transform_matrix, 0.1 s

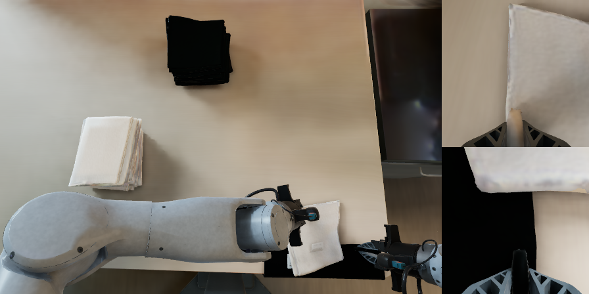R 169 -360 13, 0 38 -93, 100 -1 0, 9. L 269 -200 23, 11 -57 -82, -98 -19 0, 9. Camera 304 -5 693, 20 3 -98, 1 -100 -3
right matrix: 0.014 1.000 0.004 0.169 0.925 -0.015 0.379 -0.360 0.379 -0.001 -0.925 0.013; gripper: 0.009
left matrix: 0.154 -0.982 0.110 0.269 -0.803 -0.189 -0.565 -0.200 0.576 -0.001 -0.817 0.023; gripper: 0.009

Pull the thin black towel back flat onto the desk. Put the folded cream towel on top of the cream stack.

right gripper: 0.000
left matrix: 0.153 -0.982 0.110 0.271 -0.803 -0.188 -0.565 -0.186 0.575 -0.002 -0.818 0.034; gripper: 0.000
